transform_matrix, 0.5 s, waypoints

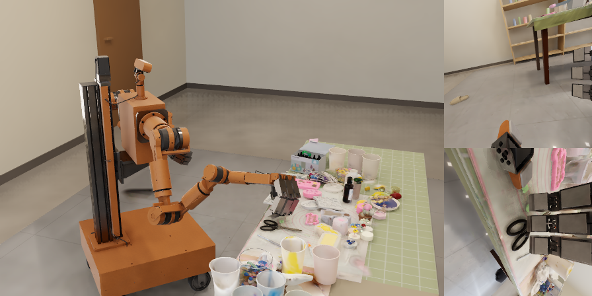R 274 -955 14, -13 -21 -97, 53 81 -25, 28, tips -133 -59 126, -127 -88 124, -105 -117 124, -83 -142 111. L 425 432 -219, 93 -2 -36, 10 -95 31, 121, tips -132 37 143, -216 178 107, -192 209 104, -162 233 93. Base. Camera -610 -2298 860, 40 85 -34, 90 -43 0
right matrix: -0.838 0.530 -0.129 0.274 0.545 0.810 -0.215 -0.955 -0.009 -0.250 -0.968 0.014; gripper: 0.028; thumb: -0.133 -0.059 0.126; index: -0.127 -0.088 0.124; middle: -0.105 -0.117 0.124; ring: -0.083 -0.142 0.111
left matrix: 0.349 0.097 0.932 0.425 0.321 -0.947 -0.022 0.432 0.880 0.307 -0.362 -0.219; gripper: 0.121; thumb: -0.132 0.037 0.143; index: -0.216 0.178 0.107; middle: -0.192 0.209 0.104; ring: -0.162 0.233 0.093
base: 0.000 0.000 0.000

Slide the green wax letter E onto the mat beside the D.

right matrix: -0.838 0.530 -0.131 0.273 0.546 0.810 -0.214 -0.961 -0.007 -0.251 -0.968 0.015; gripper: 0.027; thumb: -0.133 -0.059 0.125
left matrix: 0.350 0.098 0.932 0.425 0.322 -0.947 -0.021 0.432 0.880 0.307 -0.363 -0.218; thumb: -0.131 0.037 0.143; index: -0.216 0.177 0.107; middle: -0.192 0.209 0.105; ring: -0.161 0.233 0.094
